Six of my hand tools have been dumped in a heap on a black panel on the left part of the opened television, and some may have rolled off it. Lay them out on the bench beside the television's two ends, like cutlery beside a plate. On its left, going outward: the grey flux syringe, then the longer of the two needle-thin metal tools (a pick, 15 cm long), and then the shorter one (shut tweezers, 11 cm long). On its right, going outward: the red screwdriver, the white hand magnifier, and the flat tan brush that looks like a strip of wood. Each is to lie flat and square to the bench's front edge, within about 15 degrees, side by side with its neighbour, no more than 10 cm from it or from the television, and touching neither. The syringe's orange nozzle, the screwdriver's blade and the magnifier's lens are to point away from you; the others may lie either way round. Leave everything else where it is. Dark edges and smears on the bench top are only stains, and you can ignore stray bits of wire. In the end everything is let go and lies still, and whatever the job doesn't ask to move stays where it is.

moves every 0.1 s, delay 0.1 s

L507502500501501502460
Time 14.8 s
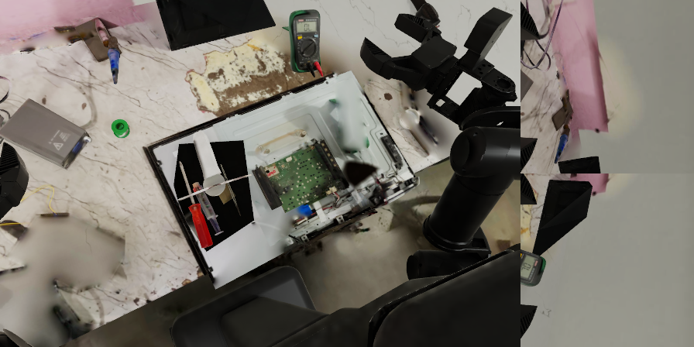C570 R573615360438527574577499564094e616643250 L425618293489528595599500512095e478645187

L514504500502503505460
L532512500502507509460
L546517500503509512460
L558522499500512512461e509488444
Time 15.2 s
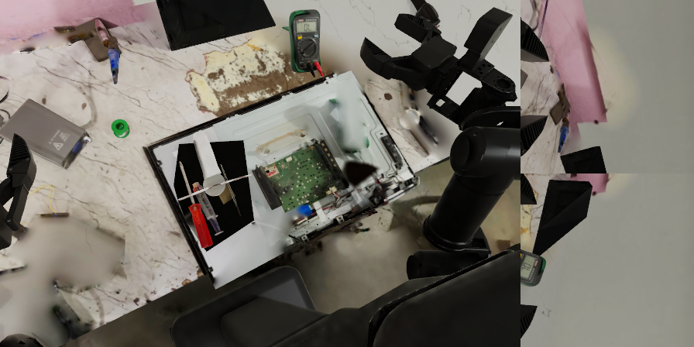C570 R573615360438527574577499564094e616643250 L434619294493523597599511505053e483645180

L562524499496514512472e490482445
L562524498489517513485
L561522499485518511495
L560516500485519511500
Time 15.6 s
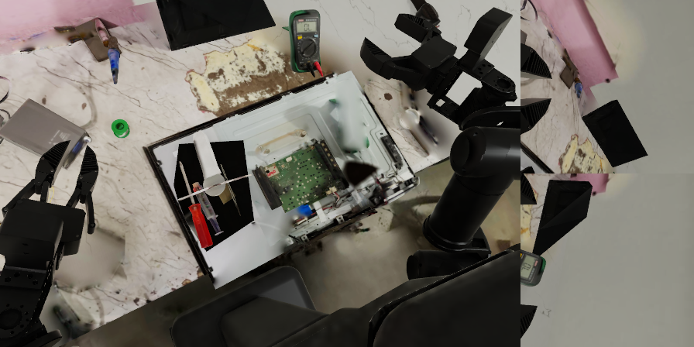C570 R573615360438527574577499564094e616643250 L458628294508533594595527483021e479639165

L560514501484520510500
L559513501483522510500
L557511502484523510500
L554512502482523510500
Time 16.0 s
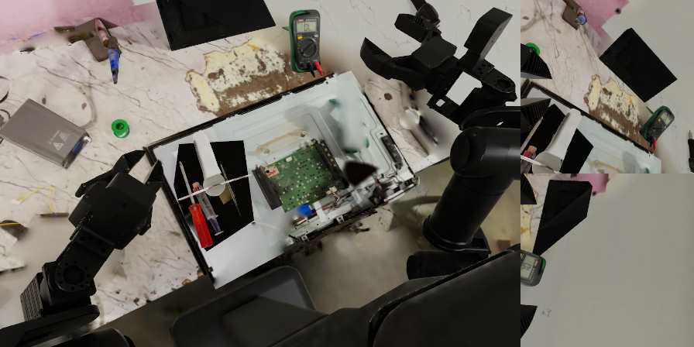C570 R573615360438527574577499564094e616643250 L482636294528557577581530449021e457632176

L551513501478523510500
L546514503477523512500
L543515504477523513500
L536517503480520511500
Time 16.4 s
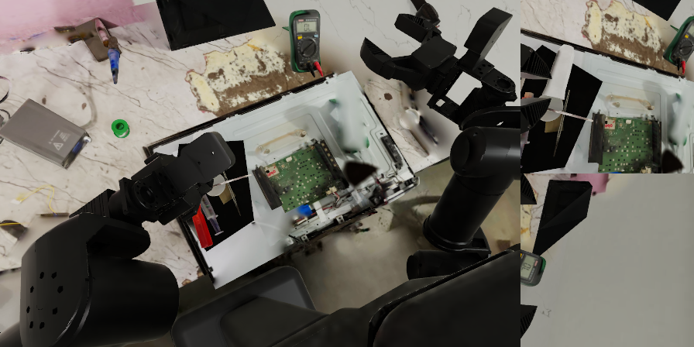C570 R573615360438527574577499564094e616643250 L504643293540582541554515417021e441619210

L526517504483515510500
L516515503489509507500
L507512503495504505500
L502507500497501502500
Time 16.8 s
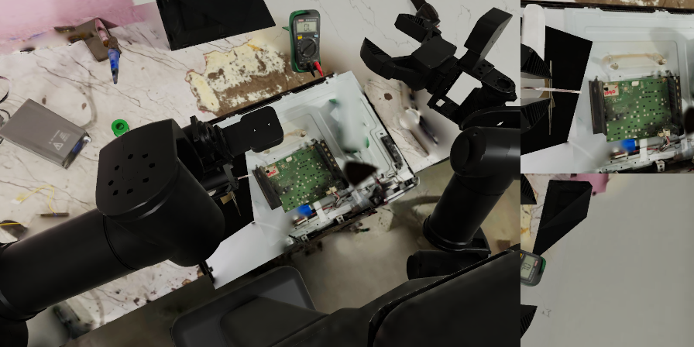C570 R573615360438527574577499564094e616643250 L514650294536592515536501407021e442606232

L501502500
hold
Le498495501
Le498495501
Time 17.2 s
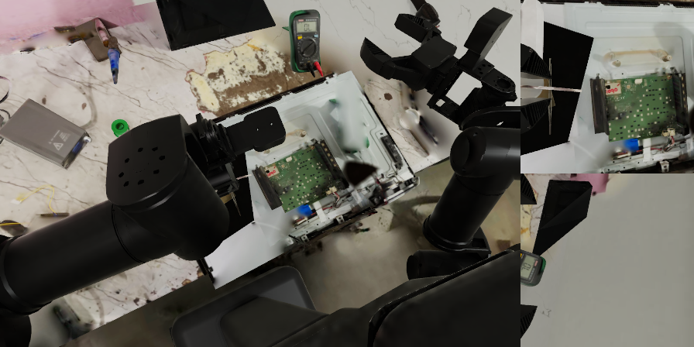C570 R573615360438527574577499564094e616643250 L515652293535593513536499407021e443605234

L498498502
hold
hold
hold
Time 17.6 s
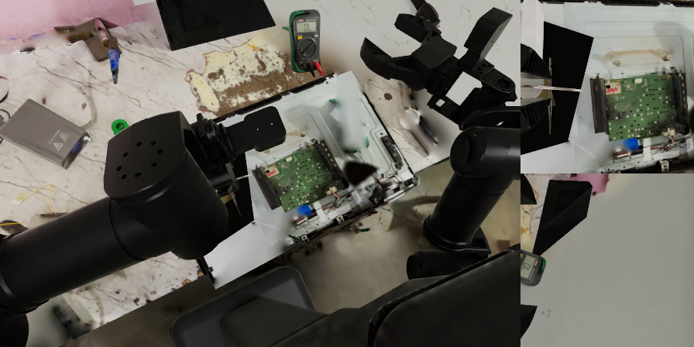C570 R573615360438527574577499564094e616643250 L515651293535593513536500407021e442604234

hold
hold
hold
hold
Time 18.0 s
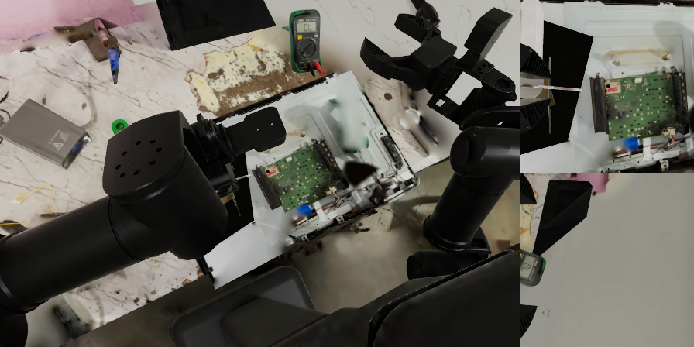C570 R573615360438527574577499564094e616643250 L515651293535593513536500407021e442603235

L504504501498500505500
L508509502496501511500
L509514506497501513500e518454541
L508522506497500513500e525467537
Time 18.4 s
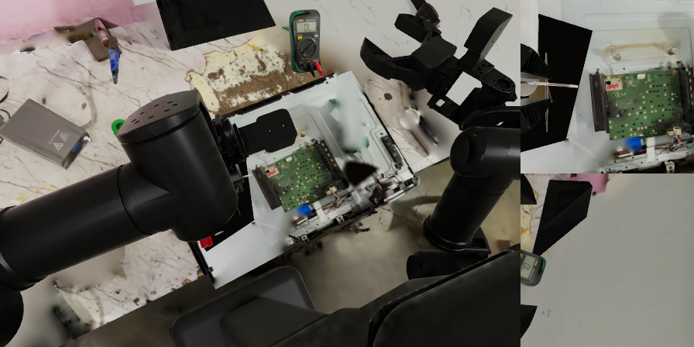C570 R573615360438527574577499564094e616643250 L517654293528596509535499406021e444596241

L504519504498500508500
L501514502
L501507500
L502503499e500496501
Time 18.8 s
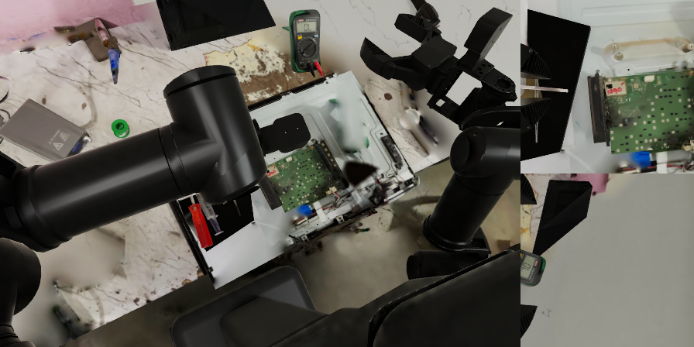C570 R573615360438527574577499564094e616643250 L519660295519598507535500406021e449589249

L501502499e500496501
hold
hold
hold
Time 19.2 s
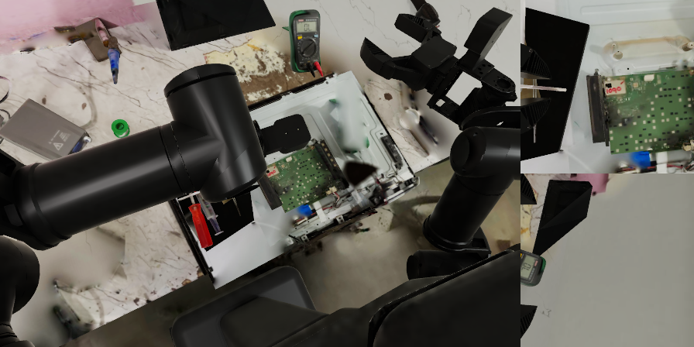C570 R573615360438527574577499564094e616643250 L519661295519598507535500406021e449588249

L501501499500500500479
L501501499500500500479
L501501499500500500487
Le499493501
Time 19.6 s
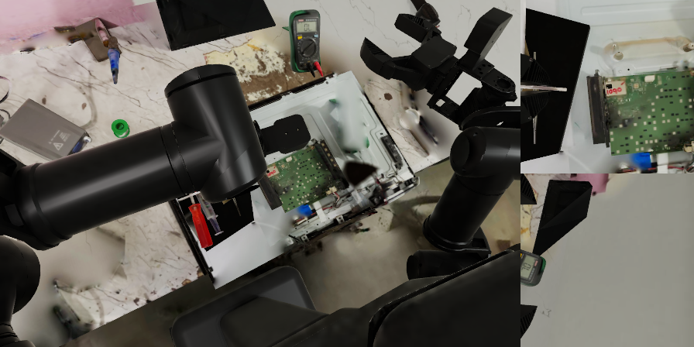C570 R573615360438527574577499564094e616643250 L519661295519598507535500406005e449588250

Le499493501
L498500501
hold
hold
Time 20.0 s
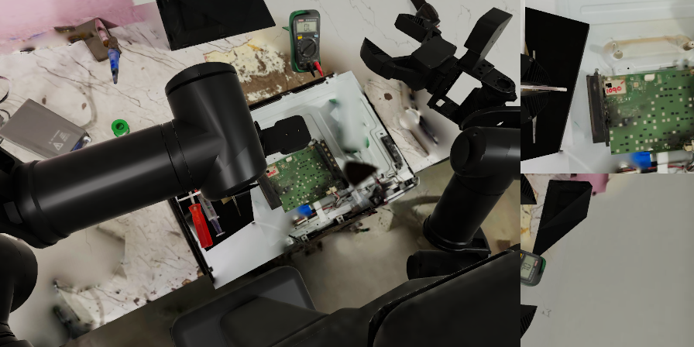C570 R573615360438527574577499564094e616643250 L519661295519598507535500406005e449587250

hold
hold
L500493500
L500486500
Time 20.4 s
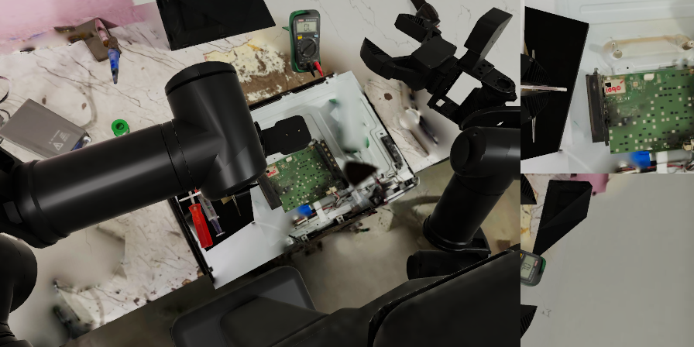C570 R573615360438527574577499564094e616643250 L519661294519598507535500406005e449585250

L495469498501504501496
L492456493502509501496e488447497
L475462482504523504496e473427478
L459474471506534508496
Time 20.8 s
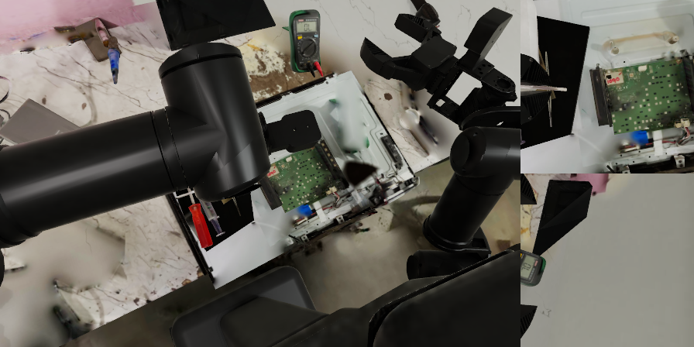C570 R573615360438527574577499564094e616643250 L518648292520598506524501403003e445573247

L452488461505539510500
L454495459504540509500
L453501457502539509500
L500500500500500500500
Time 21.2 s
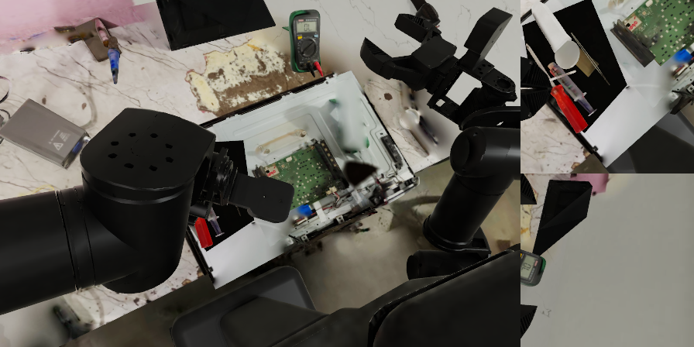C570 R573615360438527574577499564094e616643250 L500643277511599505466508406000e433553229

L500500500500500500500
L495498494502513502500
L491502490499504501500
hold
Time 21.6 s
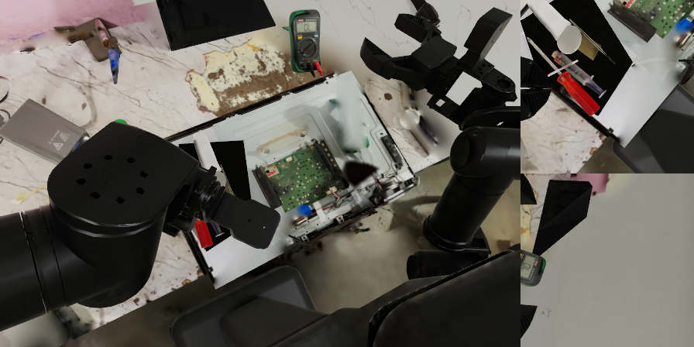C570 R573615360438527574577499564094e616643250 L498643275510599504459507409000e430551223

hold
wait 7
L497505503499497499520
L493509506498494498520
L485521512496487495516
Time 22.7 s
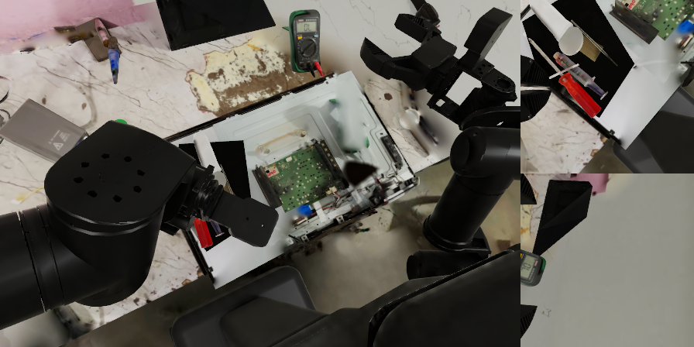C570 R573615360438527574577499564094e616643250 L497644276510599504461508408008e430552223

L479531517494482492507
L477533516492482492500
L479531515493483493500
L485522511495488495500
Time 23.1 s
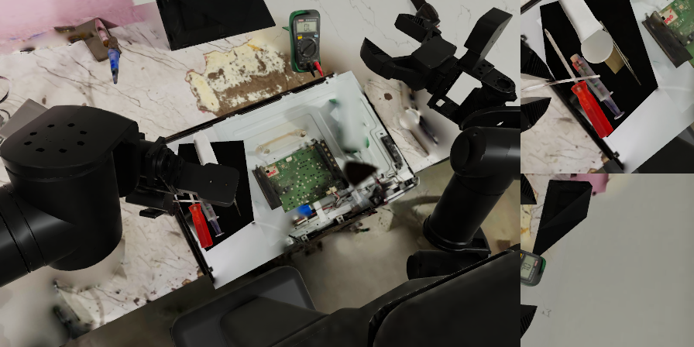C570 R573615360438527574577499564094e616643250 L489655283520598500484504401019e428560222

L491514506496493497500
L497506503498497498500
Le499507499
hold
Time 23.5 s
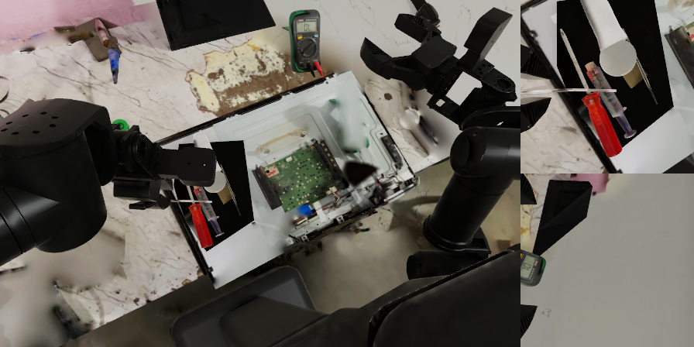C570 R573615360438527574577499564094e616643250 L485660285524597498493500400019e427564223

hold
hold
hold
L501507498500497500500
L501513496500494500500
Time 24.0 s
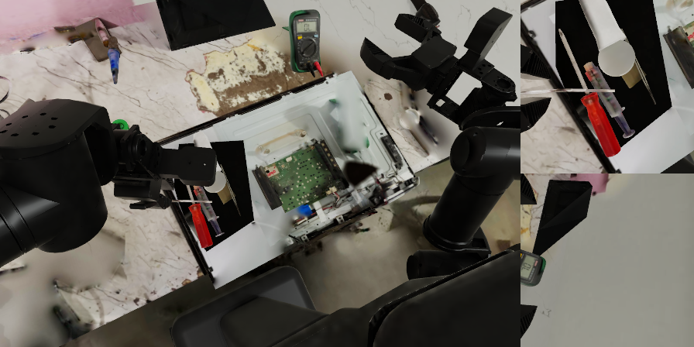C570 R573615360438527574577499564094e616643250 L486660286524597499494500400019e427565222

L505520494499495500500
L507524496499497500500
L508519497
L505513498
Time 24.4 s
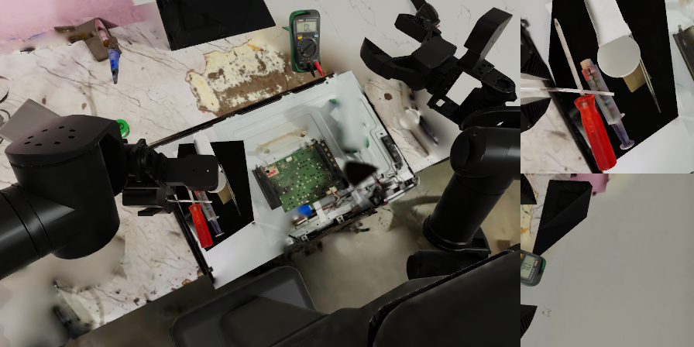C570 R573615360438527574577499564094e616643250 L487668284524597500500500400019e428569224

L502506499
L500503499
hold
hold
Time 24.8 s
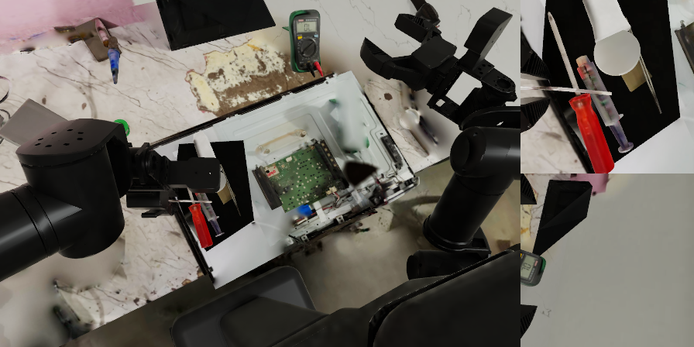C570 R573615360438527574577499564094e616643250 L488670284524597500500500400019e428570225

hold
L501501499500500500480
L501501499500500500480
L500501499500500500488
L500501500500500500495
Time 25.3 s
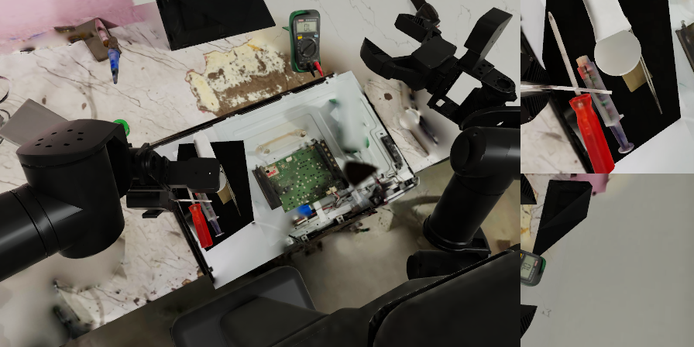C570 R573615360438527574577499564094e616643250 L488670284524597500500500400006e428570225

L501501500500500500495
L500501499500500500494
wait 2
L500493499
L500486499
L500465502
L500449504
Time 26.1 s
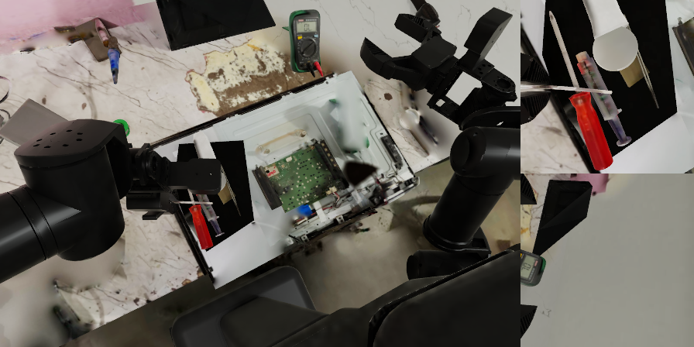C570 R573615360438527574577499564094e616643250 L488667283524597498500498400006e428568224

L493443500506512503495
L486445491509524506495
L479464483510534509495e489491462
L475483479511541511495e489503462
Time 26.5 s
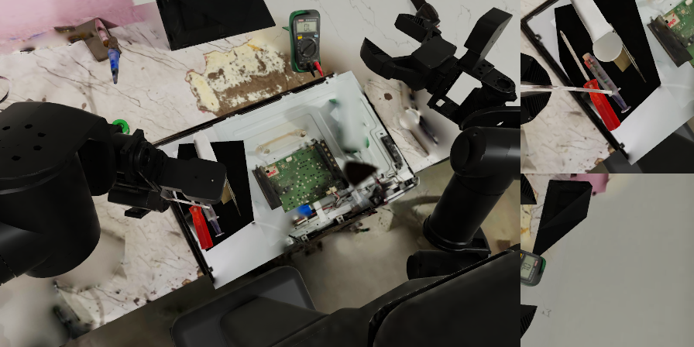C570 R573615360438527574577499564094e616643250 L485646280518598501474505403006e425559215

L475502474508542512495
L474510475506542513495
L479529479503535511495
L482544485502527509495e498519499
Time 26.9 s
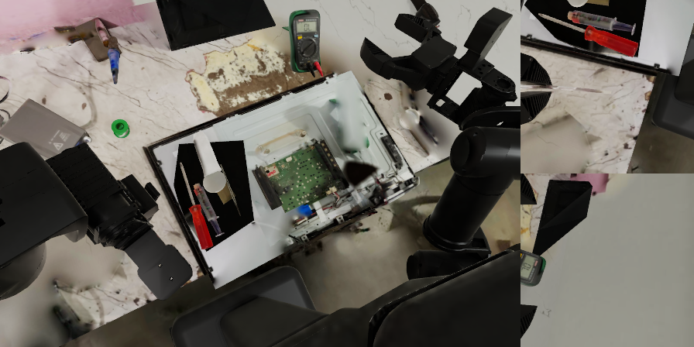C570 R573615360438527574577499564094e616643250 L475648270502600506422505438006e422561204

L490548488500516505495e499522505
L497545493499507501495
L498536497
L499530498
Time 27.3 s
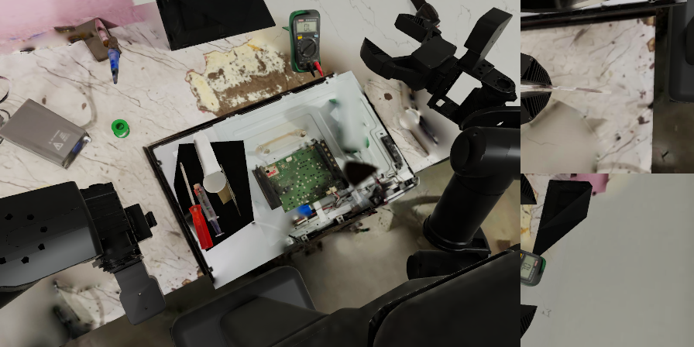C570 R573615360438527574577499564094e616643250 L471666267497600508410500456006e422568206

L499519500
L499512500
L499505501
hold
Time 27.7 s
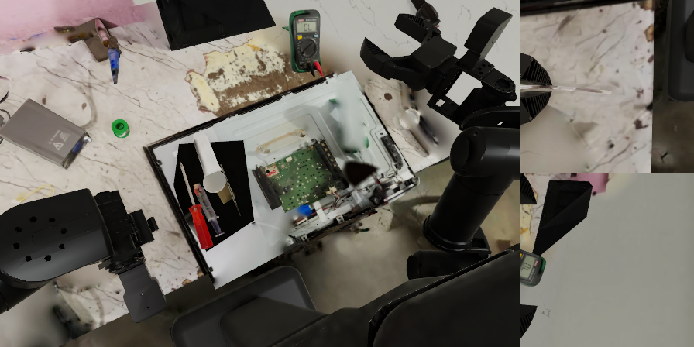C570 R573615360438527574577499564094e616643250 L471674266497600507410500456006e422571209

L499499502
L499499502
L499499502
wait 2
R496502497501499495460 L500499501501500500514
R492504494502497490460 L500498500501500500512
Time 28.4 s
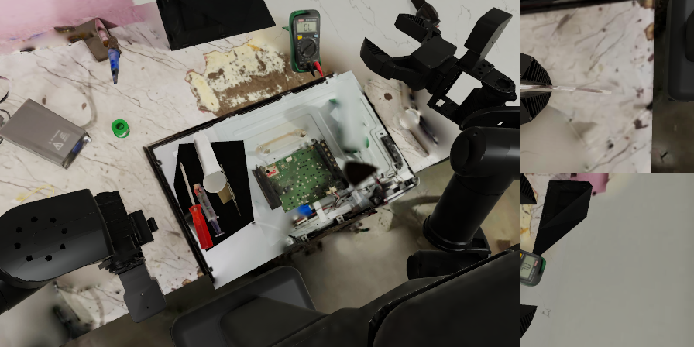C570 R573615360438527574576498564092e618643251 L471674266496600507410500456007e422571209

R481510487503492479460 L501491499500500500509
R473515481504489470472 L500484499
R465517475505484465488 L499464500
R463518473505480463495 L498448499
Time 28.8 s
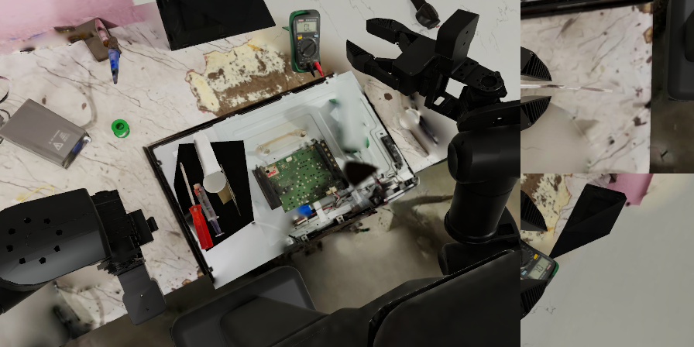C570 R565619354442544569563471572049e632635259 L471669265496600506410500456016e422569206

R463517474505477463500 L486441498
R464516475505475464500 L474442492
R465516475503473466500 L464465488e498507456
R467517476502472467500 L460487486e500515459
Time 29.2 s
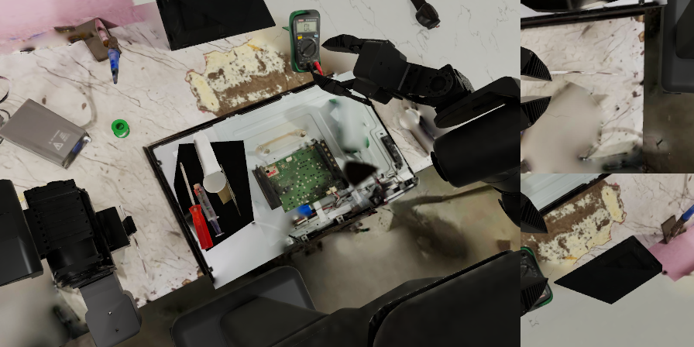C570 R550626343450568554513444582047e645610284 L464648262496600507410500457016e421565194

R467517477501470468500 L470499486
R466518477501466467500e467441545 L481499492
R466519477500463468500e464450537 L491499497
R467518478498462470500e460464529 L496499500
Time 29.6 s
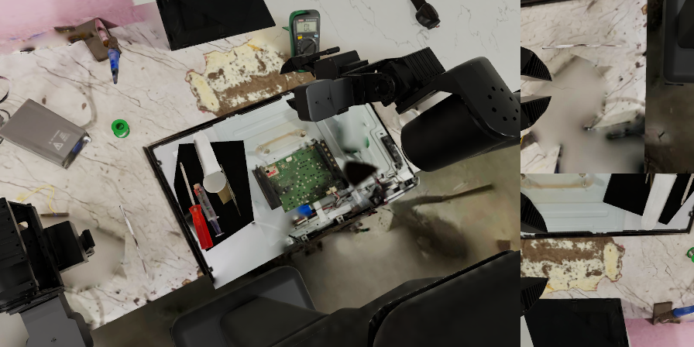C570 R536634332463586535455451575047e636589303 L453646257497600507410500457016e421569183

R469515482497464476500
R468515482495465480500
R468516481492465483500
R467517481490464485500
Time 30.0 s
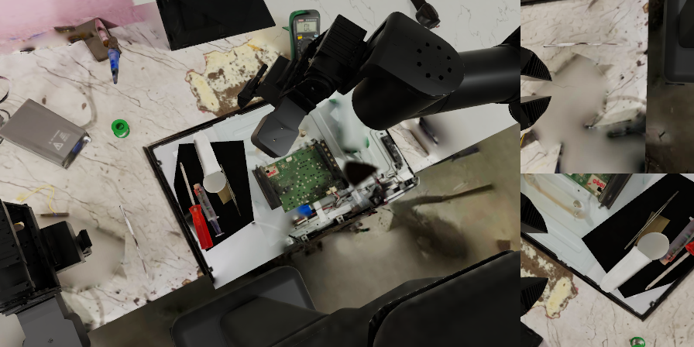C570 R522641321482598512410478537047e618579312 L453646257497600507410500456016e421569183

R468518483489464487500
R468520482488464489500
R472520486488471492500
R477520489489477494500
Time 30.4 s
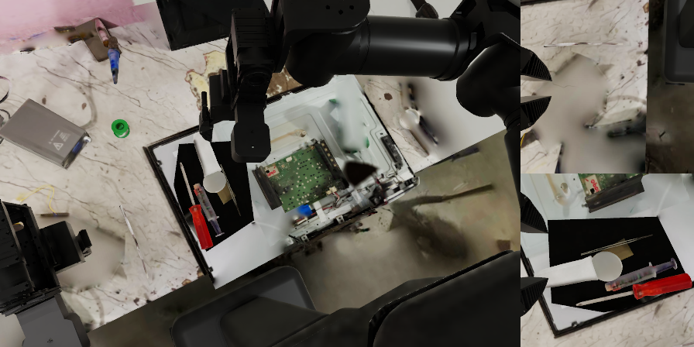C570 R509648311499599490401497485047e596580314 L453646257497600507410500456016e421569183

R487519494493486496500
R493516498496493498500
R498509500498497499500
R499504500
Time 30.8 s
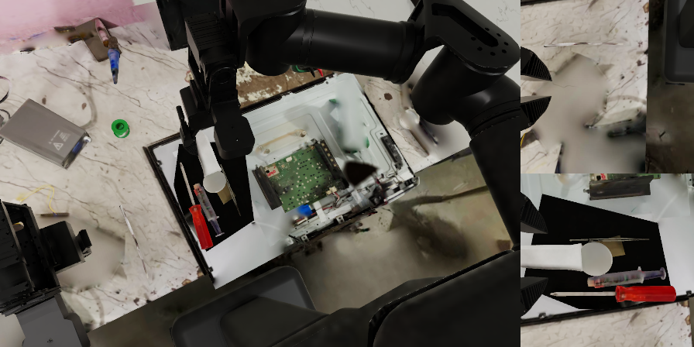C570 R504655308506598482406500466047e581583311 L453646257497600507410500456016e421569183

hold
hold
hold
R501508497
R501515496
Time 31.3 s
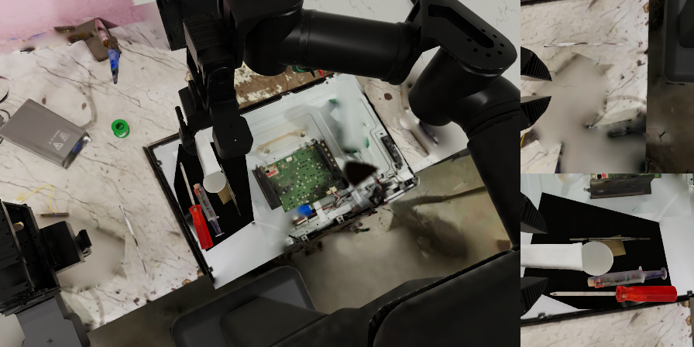C570 R504656308507598481406500465047e580584311 L453646257497600507410500456016e421569183

R502523494
R502526493
R502521494
R501513496
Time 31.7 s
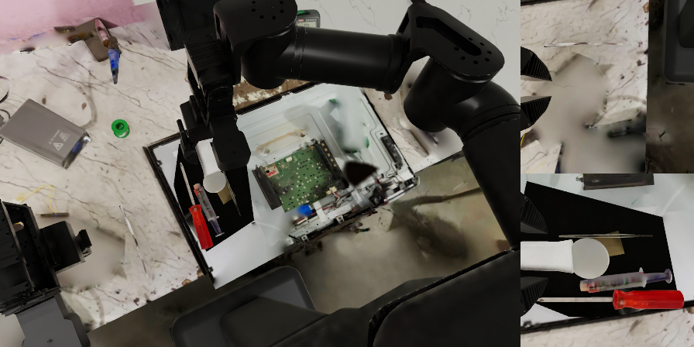C570 R504664306507598481406500465047e580587310 L453646257497600507410500456016e421569183

R500506499
R500502500
hold
hold
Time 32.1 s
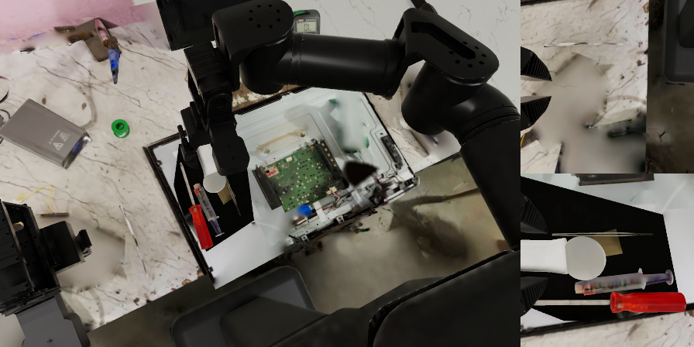C570 R505666305507598481406500465047e580588310 L453646257497600507410500456016e421569183

R500501500501501500460
R500501500501501500460
R501500499500500500463
R501500500500500500463
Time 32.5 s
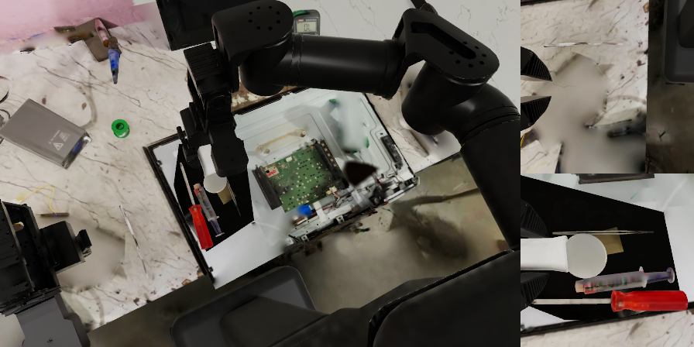C570 R504667305507598482406500466037e580588310 L453646257497600507410500456016e421569183

R500500501500500500463
hold
hold
hold
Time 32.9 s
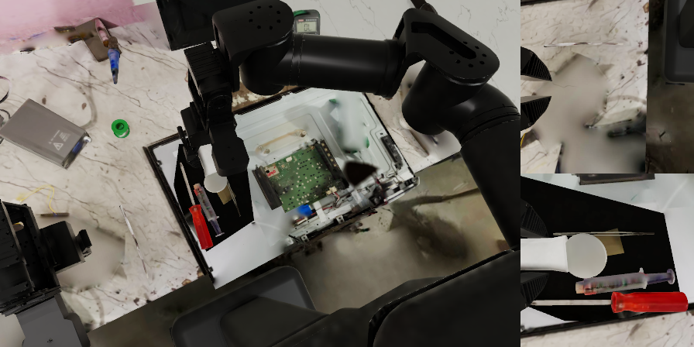C570 R504667306507598482406500466037e581588310 L453646257497600507410500456016e421569183

hold
R500493500
R500486500
R507470503501504500490
R514458506501509499490
R532464511503520498490
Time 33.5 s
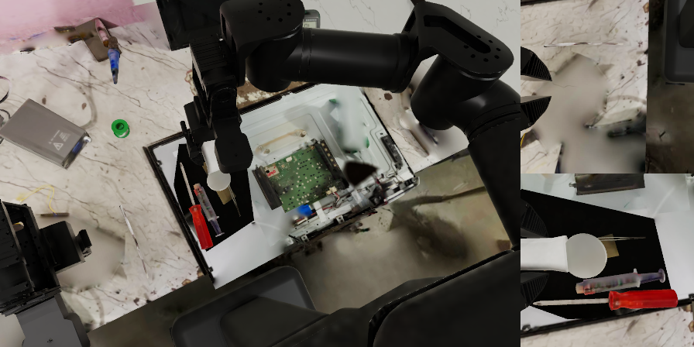C570 R507659306507598481404502471037e586586311 L453646257497600507410500456016e421569183

R548475514505530496490
R559486515504534495490
R557490514504533496490
R557495514504533496490e555487491
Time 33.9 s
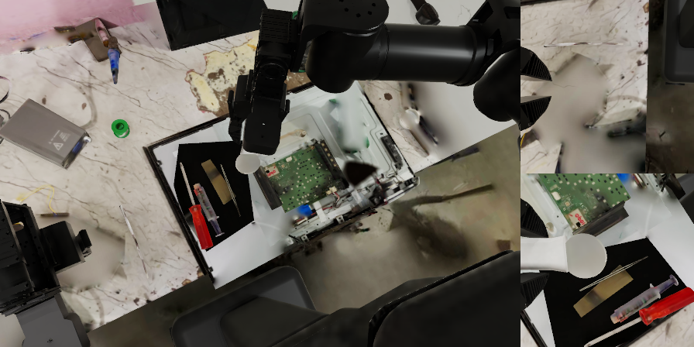C570 R527651313506599484402508516037e609580313 L453646257497600507410500456016e421569183

R556497514504534496490e550487488
R558498515504534496490
R557498515504534496490
R557498516504535497490
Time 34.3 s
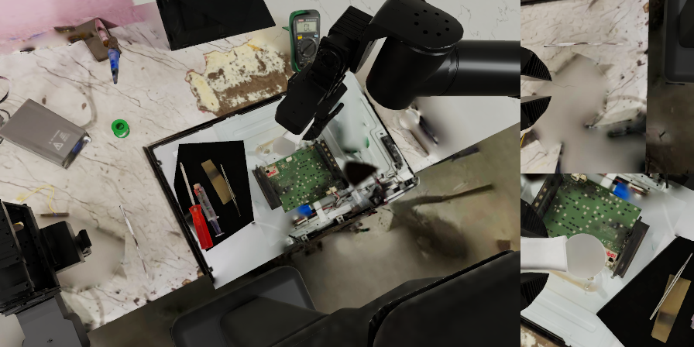C570 R552650321505599487424512564037e630576308 L453646257497600507410500456016e421569183

R557498516504535497490
R557499516503535497490
R556500515503534498490
R557499516504535498490
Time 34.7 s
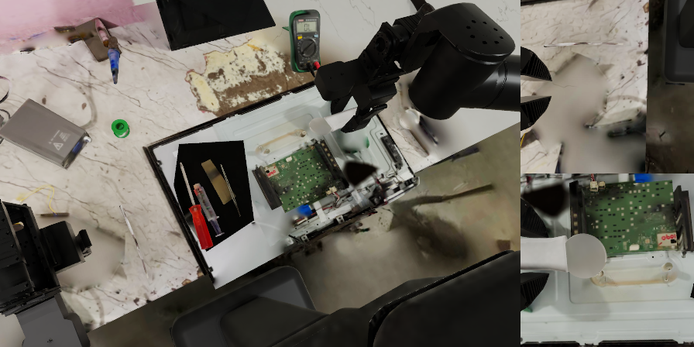C570 R576650328504599491467510594037e644575300 L453646257497600507410500456016e421569183

R557499517503535498490
R556499517503535498490
R557499519503536498490
R557499518503536499490
